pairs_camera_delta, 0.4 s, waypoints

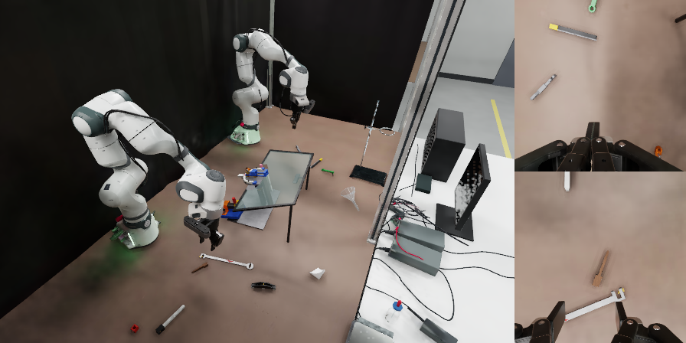R -209 306 1231, -16 84 52, -81 -42 42, 57. L 226 -274 1781, -4 78 62, -45 55 -71, 1. Camera 1122, 0 -80 -60

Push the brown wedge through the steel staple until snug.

R: position x=-2 y=+21 z=+20 rotation rx=-4.5 ry=+11.1 rz=+9.0 grip=-1 | L: position x=-1 y=+0 z=+0 rotation rx=-0.3 ry=+0.3 rz=+0.1 grip=-1
